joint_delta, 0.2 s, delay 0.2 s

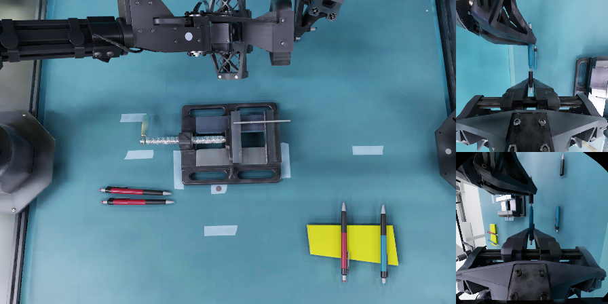R joints -47 20 5 35 77 -54, 218 -107 124, -47 34 -81, 86 0 -51, 8. L joints 17 19 6 33 39 1, 214 -13 120, 46 -35 -81, -87 0 -50, 8. Camera -156 1 782, 22 3 -98, -1 -100 -4

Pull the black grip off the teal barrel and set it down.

R497500500499501498492 L504481527503497494492
